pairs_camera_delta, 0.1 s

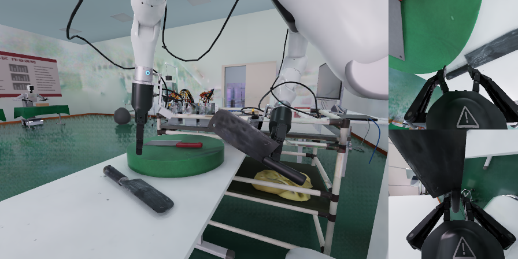R 234 94 528, -40 64 -66, 3 73 69, 31. L -205 74 676, -12 96 24, 23 26 -94, 65. Camera 306, -2 -98 -19

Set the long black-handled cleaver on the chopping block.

R: position x=+0 y=+0 z=+0 grip=-31 | L: position x=-9 y=+5 z=-13 rotation rx=-0.3 ry=+8.5 rz=+3.1 grip=+1
